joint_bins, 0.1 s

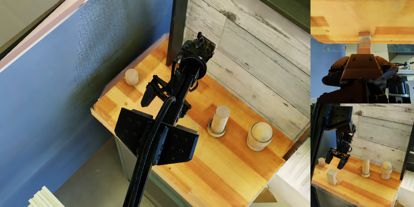R joints 24 56 -31 20 108 21, 302 186 83, -74 1 -67, 0 -100 -2, 50. Camera 59 -49 844, 30 30 -91, 70 -71 0

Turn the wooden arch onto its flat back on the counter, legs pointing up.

130 129 128 121 127 123 253
